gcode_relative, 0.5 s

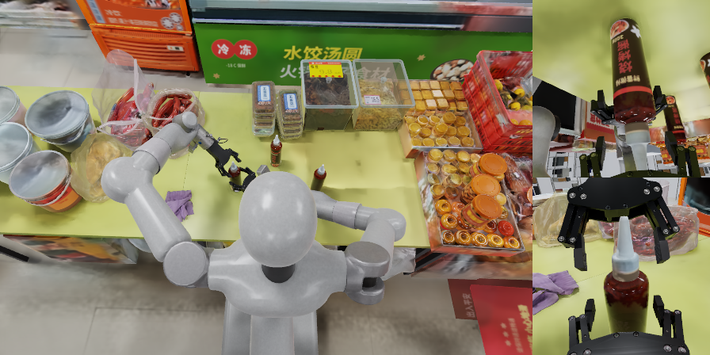R 442 155 118, 46 88 -9, 89 -46 0, 69. L 449 170 183, -27 -61 -74, 91 -41 1, 70. Camera -186 31 1258, 48 1 -88, 3 -100 1

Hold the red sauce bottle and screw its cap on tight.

T1 G91 G1 X-36.3 Y-62.2 Z63.4 A3.4 B-0.2 C-2.0 S70.6
T2 G91 G1 X32.4 Y38.8 Z77.4 A4.4 B-10.0 C0.2 S70.3
